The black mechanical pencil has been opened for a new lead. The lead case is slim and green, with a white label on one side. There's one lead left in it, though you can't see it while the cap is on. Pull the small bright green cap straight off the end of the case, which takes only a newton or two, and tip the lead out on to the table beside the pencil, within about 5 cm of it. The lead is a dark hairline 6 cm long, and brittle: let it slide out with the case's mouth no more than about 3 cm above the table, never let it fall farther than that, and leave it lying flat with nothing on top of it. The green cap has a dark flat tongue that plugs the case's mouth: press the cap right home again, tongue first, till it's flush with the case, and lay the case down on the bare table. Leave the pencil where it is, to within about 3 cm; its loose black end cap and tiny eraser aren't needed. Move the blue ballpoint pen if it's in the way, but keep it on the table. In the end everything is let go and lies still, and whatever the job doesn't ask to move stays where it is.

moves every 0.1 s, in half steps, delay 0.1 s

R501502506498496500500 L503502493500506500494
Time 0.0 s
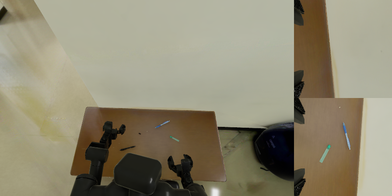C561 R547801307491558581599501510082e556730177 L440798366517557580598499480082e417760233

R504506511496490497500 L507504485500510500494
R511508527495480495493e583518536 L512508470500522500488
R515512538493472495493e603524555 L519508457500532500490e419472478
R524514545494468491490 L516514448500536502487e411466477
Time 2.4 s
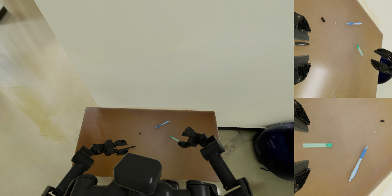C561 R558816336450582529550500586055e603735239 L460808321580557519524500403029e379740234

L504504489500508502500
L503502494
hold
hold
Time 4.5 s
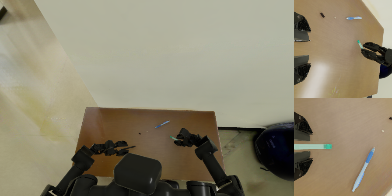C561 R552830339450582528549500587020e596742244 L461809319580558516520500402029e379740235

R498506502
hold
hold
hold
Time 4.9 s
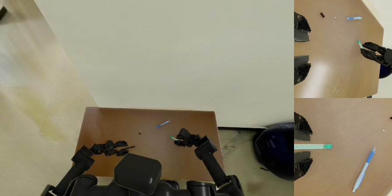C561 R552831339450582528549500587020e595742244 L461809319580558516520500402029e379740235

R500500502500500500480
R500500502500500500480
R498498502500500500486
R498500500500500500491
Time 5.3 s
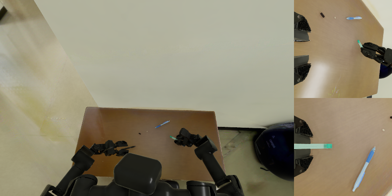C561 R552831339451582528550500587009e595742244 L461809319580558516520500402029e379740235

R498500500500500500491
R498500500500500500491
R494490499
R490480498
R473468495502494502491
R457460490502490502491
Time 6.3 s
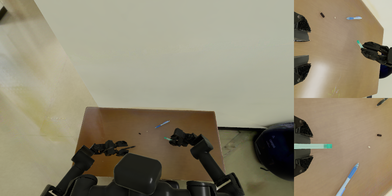C561 R539823336446581522538501592009e596742245 L461809319580558516520500402029e379740235

R432492485500476502491
R428492484499476504491
R428492484501476504491
R430494482502476502491
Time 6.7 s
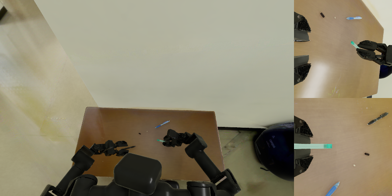C561 R525821332441580513523501597009e593743249 L461809319580558516520500402029e379740235

R432494483500476502491
R432494485499476504491 L508506502
R431494487501476504491 L516510503
R434496485502476502491 L520514504
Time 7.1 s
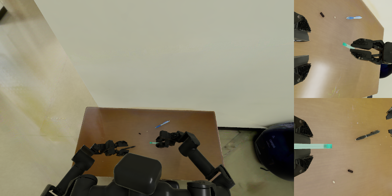C561 R511820329438578503505501600010e588746254 L461809319580558516519500402029e380740235

R434496483500476502491 L533522507
R436496483500476502491 L544528506
R443496487500480502491 L544526504
R471498494500490500491 L524516505
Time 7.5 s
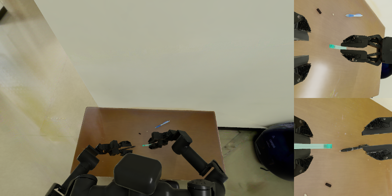C561 R497819326437577492488500599010e583748260 L468814320580558516519500402029e384744237

R482500497500494500491 L523512507
R485500495500492500491 L527512507
R481500494500492502491 L532512504
R488500498 L522510504
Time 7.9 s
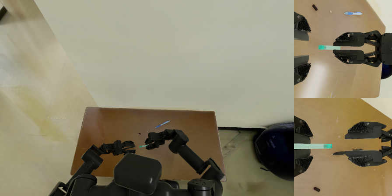C561 R492818324437577489482500598010e580748263 L473816321580558516519500402029e387747239

R496502499 L518506503
L517504505
L518502503
L515502505
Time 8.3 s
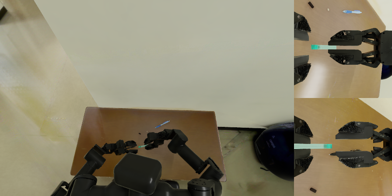C561 R491818324437577488481500598010e579748263 L477817321580558516519500402029e389749240

L512502502
L511502504
L512502502
L508500502
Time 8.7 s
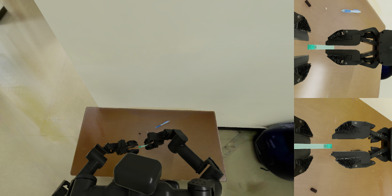C561 R491818324437577488481500598010e579748263 L479818322580558516519500402029e391749241

hold
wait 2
L504502503500500498492
L504502503500502500492
L504502503500502500488
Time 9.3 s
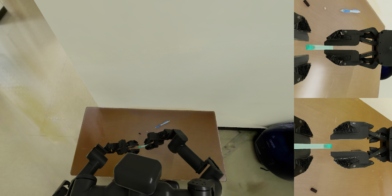C561 R491818324437577488481500598010e579748263 L480818322580558516519500402026e391750241

L504500503500500500492
L502502500500500500480
L500502500500500500483
L500500500500500500489
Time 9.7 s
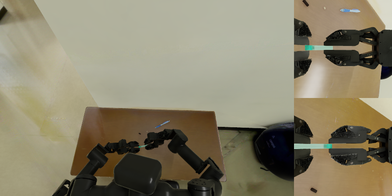C561 R491818324437577488481500598010e579748263 L480818322580558515519500402010e391750241

L500500500500500500492
L500500500500500500492
L500500500500500500492
L494500499
L490500498
L476498495
L463498493
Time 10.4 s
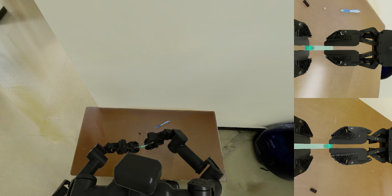C561 R491818324437577488481500598010e579748263 L479818322580558515519500402009e391750241

L457498492
L463498493
L468498496
L474498497
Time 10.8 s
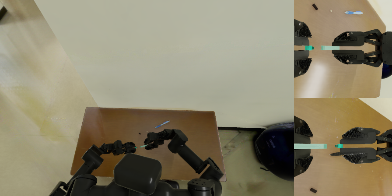C561 R491818324437577488481500598010e579748263 L472817321580558515519500402009e387747239

L478498496
L480500496
L482498497
L482498499
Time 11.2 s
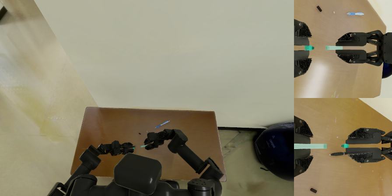C561 R491818324437577488481500598010e579748263 L469817320580558515519500402009e385746238

L480500496
L484500497
L490500498
L496500501
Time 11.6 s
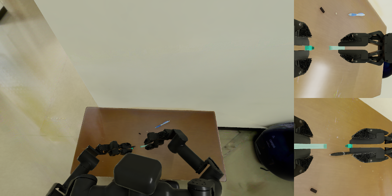C561 R491818324437577488481500598010e579748264 L466817320580558515519500402009e384744238

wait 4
R490504498501498494491
R481510494502498490491
R452514485503496482491
R438524482505494474491
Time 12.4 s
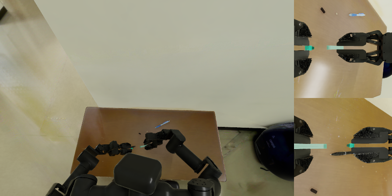C561 R490821324442581489481500598010e576749265 L466817320580558515519500402009e384744238

R431518478505492474491
R443518481505494473491
R466508487505496474491
R480500490505496476491
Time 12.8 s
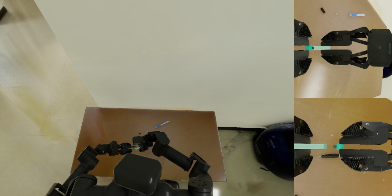C561 R478825321462592491478500598010e564751272 L466817320580558515519500402009e384744238

R493496497505498476491
R489492494504498478491
R494494497504498478491
R496494497504498478491
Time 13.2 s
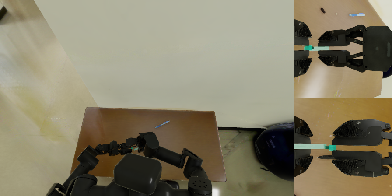C561 R478824321476597494478500598010e557750277 L466817320580558515519500402009e384744238

R500498498505500485491
R502500498502500492491
R511504498497500506491e522496502
R514506503497498516491e543500490
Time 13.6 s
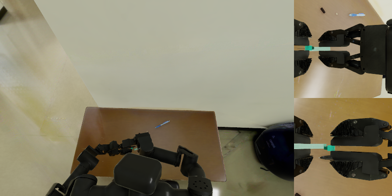C561 R478824321483598496478500598010e554748280 L466817320580558515519500402009e384744238

R527504509497500516491
R522504502495500515491
R512502500498500510491
R510500500
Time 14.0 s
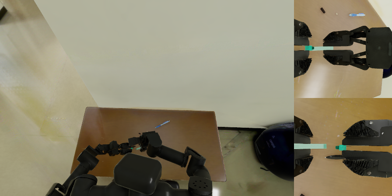C561 R483825323474596494478500598010e562748277 L466817320580558515519500402009e384744238

R506498499499498504491
R512500502
R512500500499500504491
R506500499
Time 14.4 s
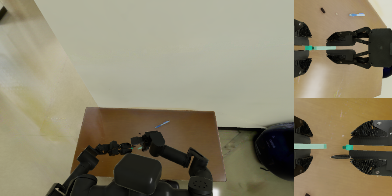C561 R486825323472596494477500597010e565748276 L466817320580558515519500402009e384744238

R506500499
R506500499
R504500499
hold
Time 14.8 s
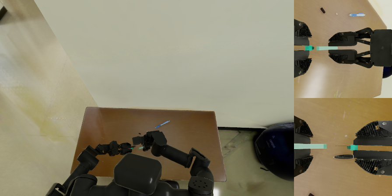C561 R488825324472596494478500597010e567748275 L466817320580558515519500402009e384744238

R496500497
R496500497
hold
hold
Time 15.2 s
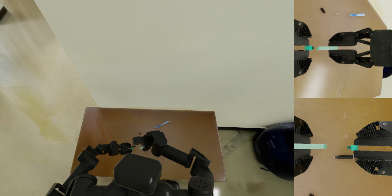C561 R488825323471596493477500597010e567748275 L466817320580558515519500402009e384744238

hold
R500496500499500506491
R500494500498502510491
R508490502497504518491
R506486501495502526491
R515484507495504527491 L506500501
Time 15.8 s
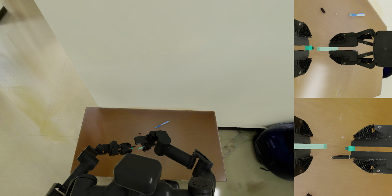C561 R487823323461592491478500598010e571748272 L466817320580558515519500402009e384744238

R515482507495504527491 L512500502
R521486506493504525491 L522502502
R523486507493504525491 L530504502
R521492508497504518491 L534502503
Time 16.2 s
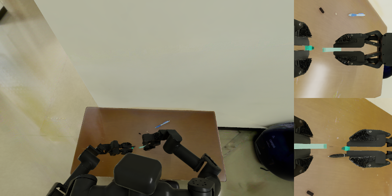C561 R489819323441580488479500598010e578748267 L468817321580558515519500402009e385746239

R519498508498504510491 L530502504
R510500502499502506491 L524500503
R508502502 L520500502
R504504501 L518502501
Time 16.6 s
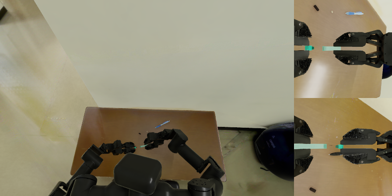C561 R491818324437577488481500598010e580747264 L472818321580558515519500402009e387747240

L520502502
L516502501
L514502501
L512502500
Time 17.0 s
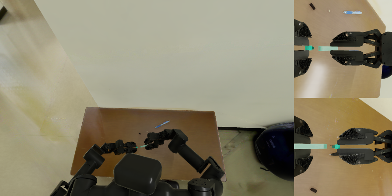C561 R492818324437577488481500598010e580747264 L475818322580558515519500402009e389748240

L510502500
L506502499
L504502499
hold
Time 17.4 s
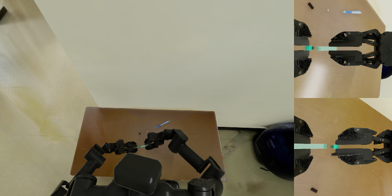C561 R492818324437577488481500598010e580747264 L476818322580558515519500402009e389749241

hold
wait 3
L504500499
L506500499
L510498500
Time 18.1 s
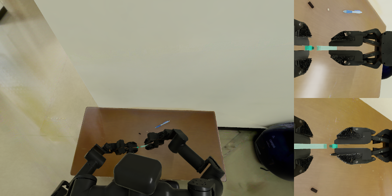C561 R492818324437577488481500598010e580747264 L477818322580558515519500402009e390749241

L510498502
L512498502
L510498502
L510500502
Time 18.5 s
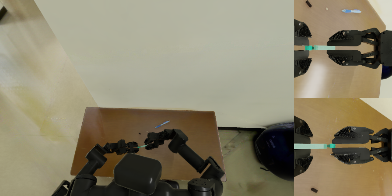C561 R492819324437577488481500598010e580747264 L479818322580558515519500402009e391750241

L510500500
L512500500
L512500500
L506500499
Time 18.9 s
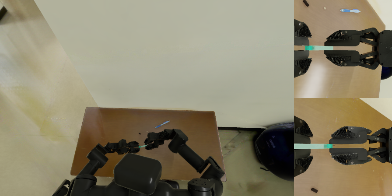C561 R492819324437577488481500598010e580747264 L480818323580558515519500402009e392750241

hold
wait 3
L502500498500500500518
L502500498500500500518
L500500498500500500515
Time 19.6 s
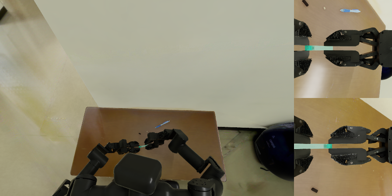C561 R492818324437577488481500598010e580747264 L481818322580558515519500402015e392750242

L496500501500500500507
L490498500
R504504501 L482496500
R508518500499500494491 L466488495
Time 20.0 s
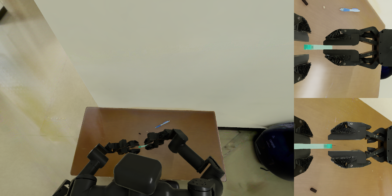C561 R491818324437577488481500598010e580747264 L480818322580558515519500402025e391750241

R512532500500500488491 L454478493
R507522497502500492491 L468486496
R505520497501500496491 L474486497
R506524499501500494491 L474480495
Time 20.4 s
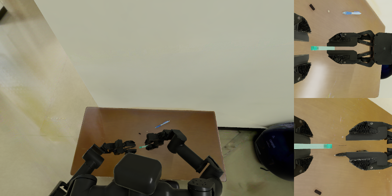C561 R493822324441580489481500598010e579747265 L474815321580558515519500402026e387747239

R507526497499500494491 L470480496
R504520499 L476484497
R506516501501502496491 L482488497
R504514501 L484488499
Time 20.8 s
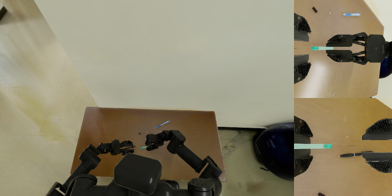C561 R494826324443582489481500598010e579748265 L470812320580558515519500402026e384744238

R498514498 L486490497
R500516498 L486490499
R503516496 L486490497
R502514498 L492494500
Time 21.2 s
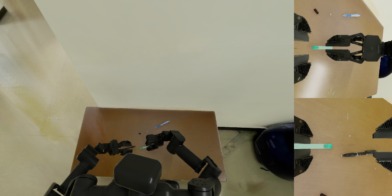C561 R494829325444582490482500598010e578748265 L467810320580558515519500402026e382743237

R500512498 L496498501
R500510498
R500506498
hold
